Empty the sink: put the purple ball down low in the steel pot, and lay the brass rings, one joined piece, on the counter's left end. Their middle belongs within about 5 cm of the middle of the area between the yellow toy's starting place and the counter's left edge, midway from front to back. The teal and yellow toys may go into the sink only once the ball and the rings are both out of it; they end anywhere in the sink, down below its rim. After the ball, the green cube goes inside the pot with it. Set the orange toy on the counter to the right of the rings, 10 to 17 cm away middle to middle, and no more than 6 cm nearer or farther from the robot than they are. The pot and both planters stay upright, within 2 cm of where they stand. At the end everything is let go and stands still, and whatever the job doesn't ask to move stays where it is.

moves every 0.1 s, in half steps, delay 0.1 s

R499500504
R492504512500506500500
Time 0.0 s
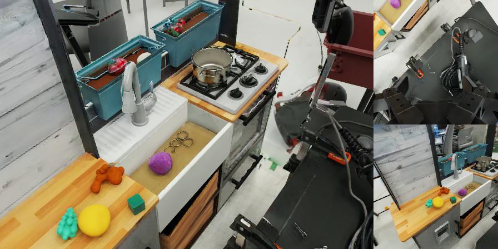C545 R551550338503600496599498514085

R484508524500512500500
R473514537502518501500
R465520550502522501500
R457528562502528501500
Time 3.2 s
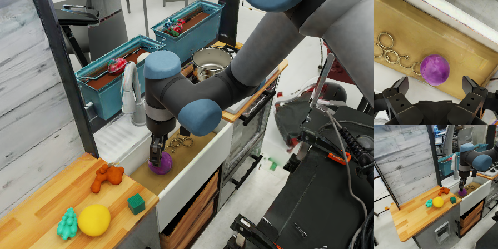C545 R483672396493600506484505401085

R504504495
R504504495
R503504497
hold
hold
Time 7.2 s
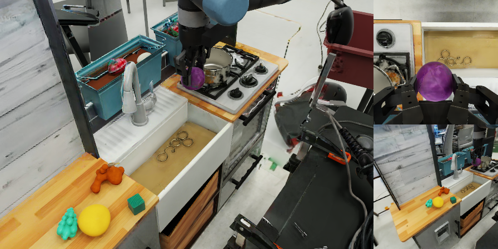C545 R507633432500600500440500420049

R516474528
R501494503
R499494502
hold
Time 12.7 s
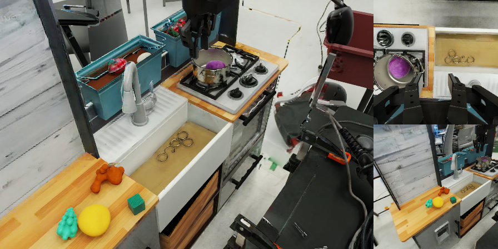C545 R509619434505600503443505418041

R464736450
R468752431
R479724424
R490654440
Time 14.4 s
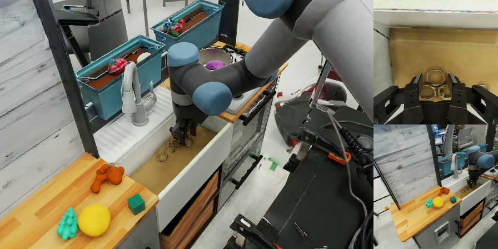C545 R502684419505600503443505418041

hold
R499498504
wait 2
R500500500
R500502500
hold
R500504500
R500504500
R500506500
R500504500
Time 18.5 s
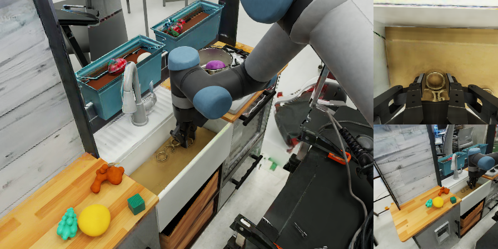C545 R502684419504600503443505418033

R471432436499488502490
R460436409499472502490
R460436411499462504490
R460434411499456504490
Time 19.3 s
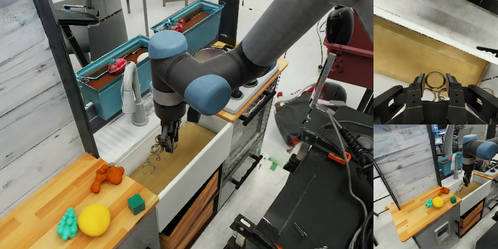C545 R490660392499600502477501403033

R460436411499456504490
R460436409499466504490
R462436410499474504490
R475458441499488502490
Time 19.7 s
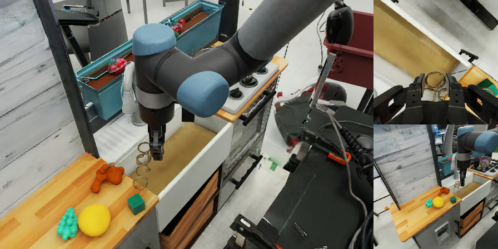C545 R483649377496600500502501400033

R490482473
hold
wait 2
R473504487
R405506456
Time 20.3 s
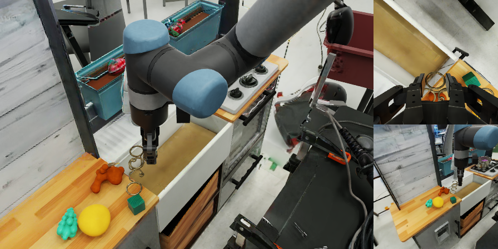C545 R481645371496600500505500400033

R319510403
R261514348
R336512383
R349512364
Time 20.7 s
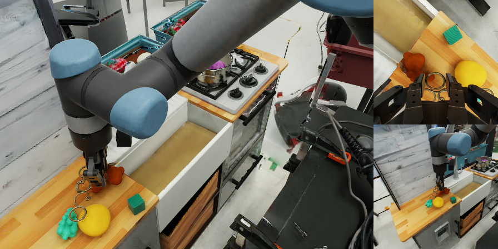C545 R450646353496600500505500400033

R366510357
R360508349
R437506423
R486504479
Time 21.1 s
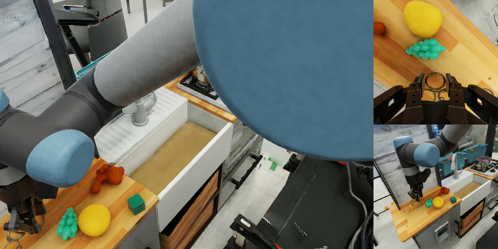C545 R427647330496600500506500400033

R500504500
R500504500
hold
hold
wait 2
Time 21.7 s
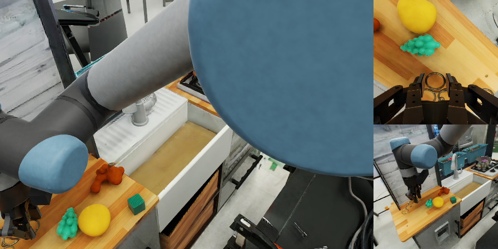C545 R426648329496600500505500400033

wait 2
R500512500
R500524500
R497534501
R497534501
R497530501
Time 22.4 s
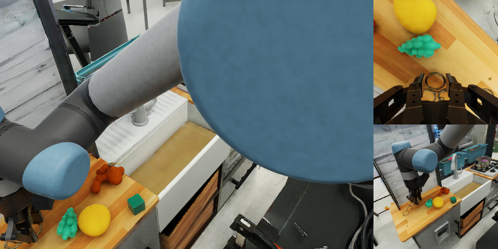C545 R426652329496600500505500400033

R500530500
R498530499
R498532499
R497532501
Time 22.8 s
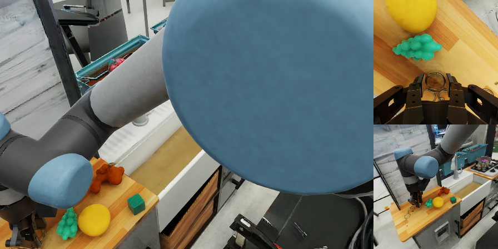C545 R426657329496600500505500400033

R497530501
R497518501
R500506500
R500498500500500500514
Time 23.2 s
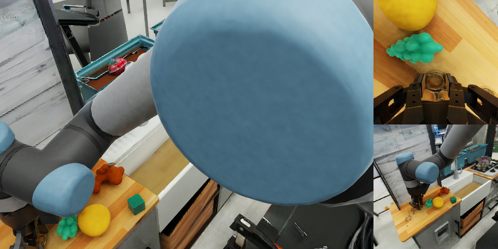C545 R426662329496600500505500400033

R500496500500500500508
R499494502500500500508
R500496500
R500462500
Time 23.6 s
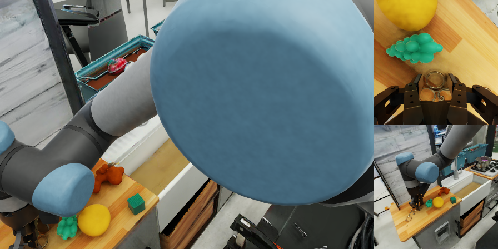C545 R426662329496600500505500400041

R502428501
R530416512499502496540
R558430521501506492540
R553460519501504492540
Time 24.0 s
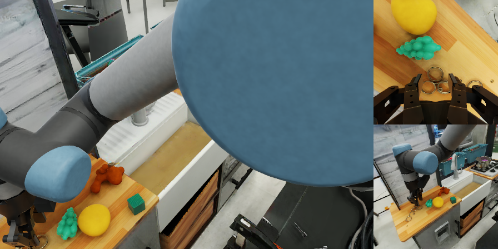C545 R429652329498600500505500400048

R524478510501502496530
R501494503500500500518
R499496502500500500505
hold
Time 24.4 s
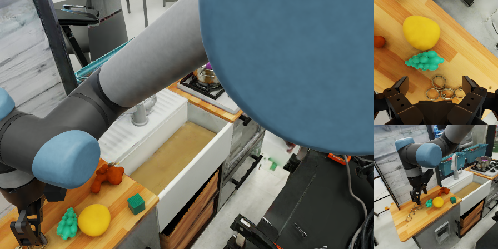C545 R433649331500600500503500400084

R500496500
hold
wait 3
R523500512
R576504531
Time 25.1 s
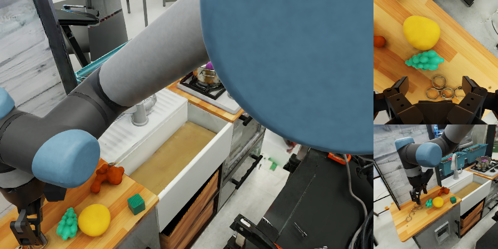C545 R434648331501600500503500400084

R626508545
R620506539
R565502519
R517498506
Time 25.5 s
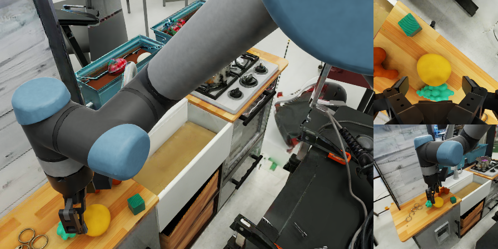C545 R452650337501600500503500400084

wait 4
R500512500
R500524500
R502534501
R502536501
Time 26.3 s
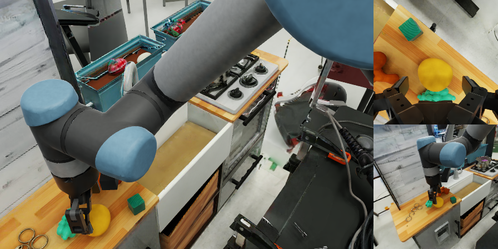C545 R453651338500600500503500400084

R502528501
R502530501
R502530501
R502538501500498500500
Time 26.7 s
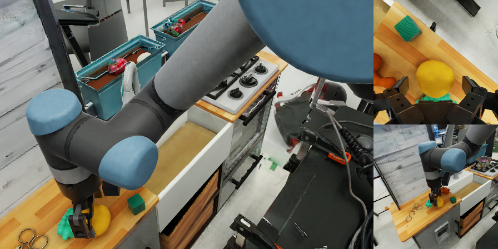C545 R453656338500600500503500400084

R502538501
R499530502
R499518502
R500508500
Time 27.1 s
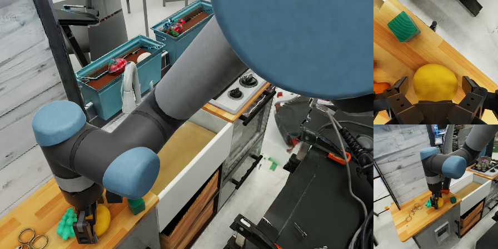C545 R453661338500600500504500400084

R502506501
R502506501
R502502501500500500460
R501500498500500500460
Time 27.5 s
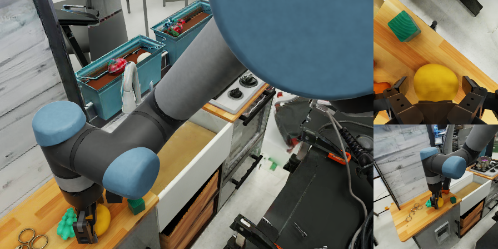C545 R453661338500600500504500400084

R501498498500500500460
R500500500500500500460
R500500500500500500460
R500500500500500500460
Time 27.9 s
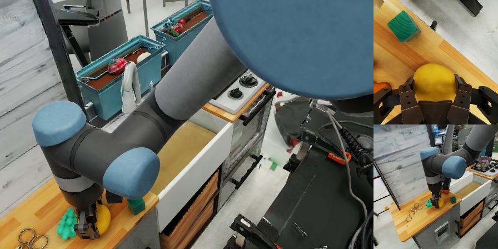C545 R453661338500600500504500400054

R500472500498500499460
R500442500
R524428518500506500490
R549436537500510500490
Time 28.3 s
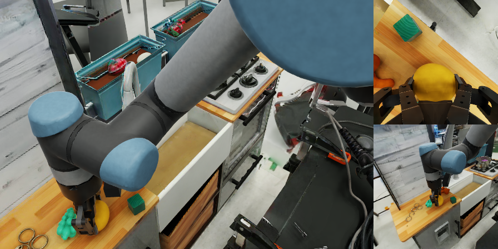C545 R453655338500600500504500400054

R567444553500526500490
R564442555500536500490
R565444553500546500490
R565442553500544500490
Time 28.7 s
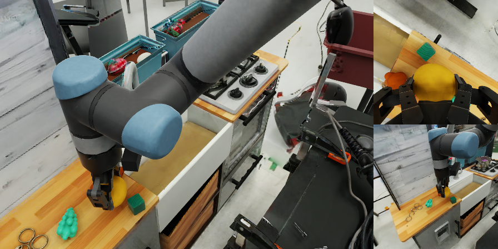C545 R464645347500600500488500401054

R543464535500528500490
R518482514500512500490
hold
hold
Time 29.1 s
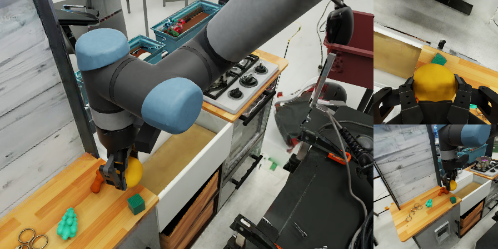C545 R471639352500600500472500404054

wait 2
R507520536500504500490
R530574628500512500490
R573644734500520500490
R563618687500516500490
R594636695500518500490
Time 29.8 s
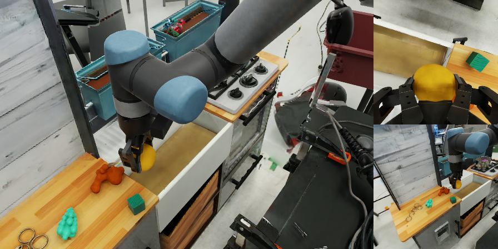C545 R478654377500600500465500406054

R613638682500518500490
R603622662500516500490
R568574587500508500490
R524526529
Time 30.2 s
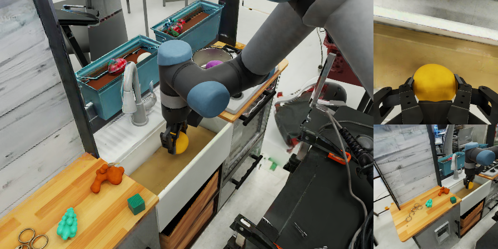C545 R494674405500600500456500410054

R520522523
hold
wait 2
R500514500
R500524500
